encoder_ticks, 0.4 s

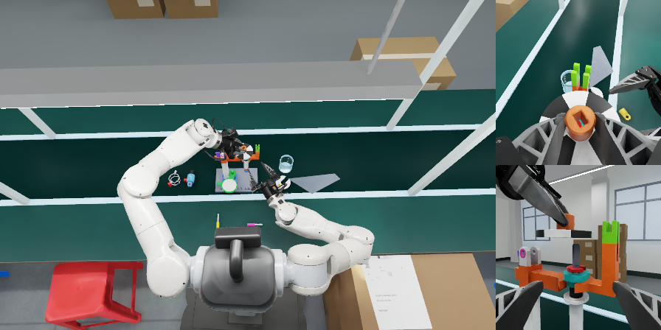R joints -56 -36 13 -106 43 -29 -30, 487 -68 261, 86 49 14, 50 -87 -1, 70. L joints -24 -64 38 -72 -89 17 -42, 545 -11 340, 15 -69 -71, -97 -23 1, 26. Camera -152 -30 1395, 50 0 -86, -2 -100 -1
1416,1634,2201,846,2540,1716,1710,70,1770,1322,2481,1230,1036,2246,1566,26

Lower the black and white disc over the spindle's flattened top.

1416,1634,2201,846,2540,1716,1710,70,1794,1288,2476,1290,1035,2241,1548,0
